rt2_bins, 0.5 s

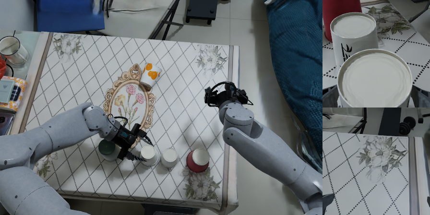R 514 -140 183, 76 4 -65, 5 -100 0, 81. L 281 111 71, -29 -78 -56, -94 35 0, 60. Camera 92 44 1095, 34 3 -94, 8 -100 0

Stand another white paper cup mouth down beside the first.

0 128 128 128 128 128 128 0 126 125 123 128 129 128 19
